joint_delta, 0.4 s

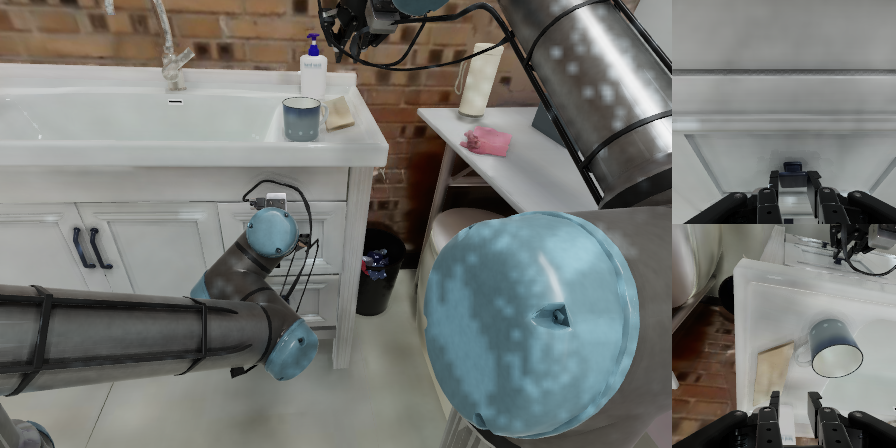R joints 95 -84 57 -101 -87 -4, 617 -102 776, 62 11 -78, -17 99 0, 29. L joints 36 -84 123 -161 -53 -223, 560 34 373, 74 0 -67, 0 -100 0, 29. Camera -102 -5 897, 81 -11 -58, -10 -99 5

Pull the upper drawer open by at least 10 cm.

R534661386503429595499 L500500500500500500482
